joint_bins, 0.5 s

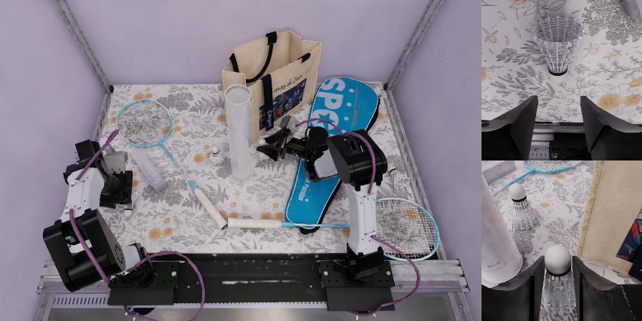R joints 15 128 51 76 -54 2, 417 -50 75, 36 93 -2, 93 -36 -4, 31. L joints 23 74 46 -49 5 21, 199 391 80, 25 2 -97, 3 -100 -1, 47. Camera -178 9 961, 51 1 -86, 0 -100 -2

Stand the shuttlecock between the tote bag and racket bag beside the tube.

128 129 127 130 128 128 1 129 128 128 128 128 129 142
